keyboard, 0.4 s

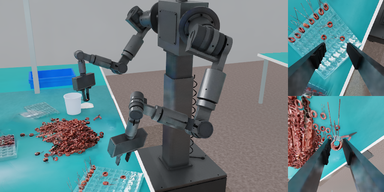R -395 741 1974, 7 100 -5, 60 0 80, 24. L -99 756 1216, -23 92 32, 81 0 58, 44. Base. Camera 901, 0 34 94, 100 0 0

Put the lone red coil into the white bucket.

R> a69 r10 w81 k2 l2 x24 L> x2
